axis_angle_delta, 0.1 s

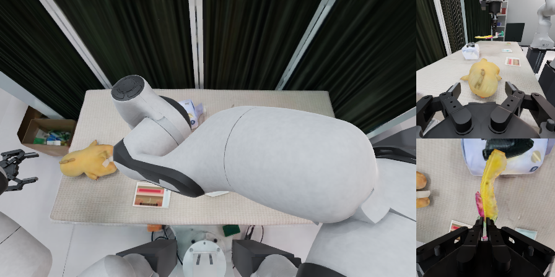R 416 158 168, -1 1 -100, 26 -97 -1, 6. L 356 616 106, 27 -93 -26, -96 -28 0, 85. Camera 170 -2 831, 39 -1 -92, 1 -100 1

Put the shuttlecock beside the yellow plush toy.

right position: -0.7 6.2 -0.6; rotation: -0.09 0.00 1.00 5.0; gripper: 0.0
left position: 0.0 0.0 0.0; gripper: 8.5
